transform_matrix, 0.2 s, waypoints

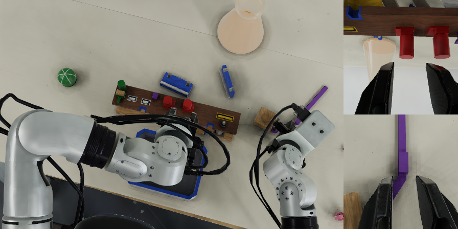R 358 -250 31, 67 -25 -70, -50 -84 -18, 20. L 310 -20 133, 69 1 -72, 1 100 2, 28. Camera 102 -44 918, 25 6 -97, 22 -98 0
right matrix: 0.549 -0.504 0.667 0.358 -0.477 -0.844 -0.246 -0.250 0.686 -0.183 -0.704 0.031; gripper: 0.020
left matrix: -0.721 0.011 0.693 0.310 0.022 1.000 0.007 -0.020 -0.692 0.020 -0.721 0.133; gripper: 0.028

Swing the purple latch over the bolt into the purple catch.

right matrix: 0.546 -0.507 0.667 0.365 -0.477 -0.842 -0.250 -0.253 0.689 -0.182 -0.702 0.025; gripper: 0.019
